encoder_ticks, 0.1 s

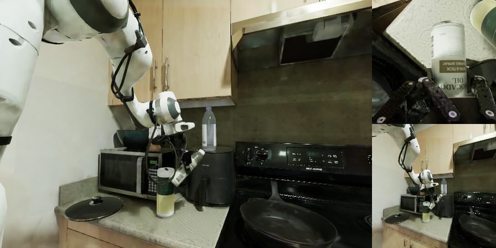R joints -10 9 15 -114 -20 131 55, 627 13 229, 18 -20 -96, 60 79 -5, 51. Camera -33 -312 394, 90 44 5, 44 -90 1
1940,2146,2218,746,1822,3539,2675,51

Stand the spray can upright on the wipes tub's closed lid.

1995,2031,2239,654,1526,3593,2930,11
